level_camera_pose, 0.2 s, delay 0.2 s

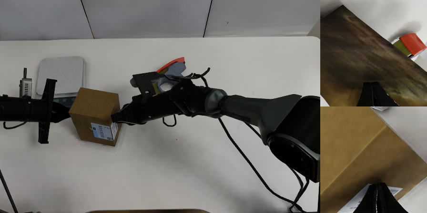R -110 660 274, -76 65 5, 59 66 46, 0. L -235 659 288, 71 67 23, 16 -47 87, 0. Camera 772, 0 91 42, 100 0 0
R472665318424565505559566546000 L441665322571567523516453587000

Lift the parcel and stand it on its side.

R473664315424564506555560559000 L440665320571565526524443578001
